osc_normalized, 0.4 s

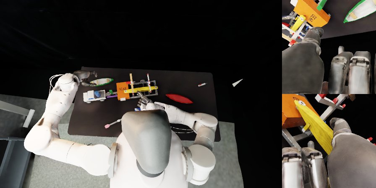R 442 83 103, 59 81 3, 0 -3 100, 57, tips -49 -65 196, -47 -135 200, -20 -80 98, 0 -81 92, 18 -88 81. L 489 390 220, 3 -34 -94, 99 12 -2, 53, tips -47 67 193, -45 134 199, -16 79 100, 3 80 94, 21 85 83. Camera 67 45 1156, 34 1 -94, 4 -100 0

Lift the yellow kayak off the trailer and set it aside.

[0.035, -0.016, -0.013, 0.000, 0.000, 0.000, -0.25, 0.000, 0.000, 0.000, 0.000, 0.000, 0.000, 0.000, 0.000, 0.000, 0.000, 0.000, 0.000, 0.000, 0.000, 0.000, 0.000, 0.000, 0.000, 0.000, 0.000, 0.000, -0.17, 0.000, 0.000, 0.000, 0.000, 0.000, 0.000, 0.000, 0.000, 0.000, 0.000, 0.000, 0.000, 0.000, 0.000, 0.000]
